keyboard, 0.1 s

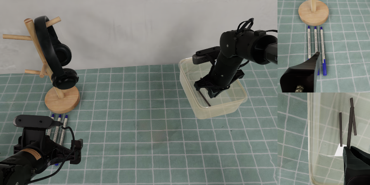R 205 576 421, -4 100 7, 95 2 31, 4. L -221 542 250, 9 75 65, 99 -2 -12, 99. Camera 641, -3 80 60, 100 4 0

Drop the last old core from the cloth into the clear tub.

R> f3 w1 x4
